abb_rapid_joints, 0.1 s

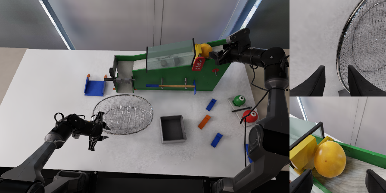R joints -10 109 -106 48 58 -62, 521 -264 318, 68 48 -56, 59 -81 1, 69. L joints -4 74 -31 -32 47 -63, 204 210 100, 13 -36 -92, 97 -14 19, 31. Camera 3 0 875, 46 5 -89, 6 -100 -2
T_ROB_R: MoveAbsJ [-10.3,109.1,-105.9,48.2,58.3,-62.3], vmax, fine, tool0;
T_ROB_R: g_MoveTo 69.3;
T_ROB_L: MoveAbsJ [-4.2,74.0,-31.1,-32.4,46.5,-63.0], vmax, fine, tool0;
T_ROB_L: g_MoveTo 31.0;

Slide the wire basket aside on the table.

T_ROB_R: g_MoveTo 69.2;
T_ROB_L: MoveAbsJ [-6.6,77.4,-29.1,-35.8,40.7,-60.2], vmax, fine, tool0;
T_ROB_L: g_MoveTo 30.5;
